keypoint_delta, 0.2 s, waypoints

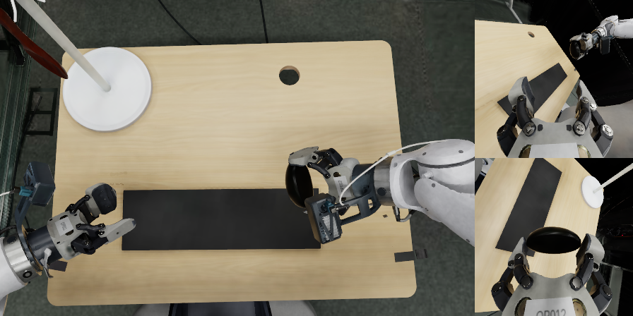R 102 690 85, -78 63 6, -28 -42 86, 99. L -196 642 40, 83 27 49, 54 -62 -57, 86. Camera 873, -1 98 19, 100 1 0

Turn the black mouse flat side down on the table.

R483494496477478507490472492 L517502507500482489522486488
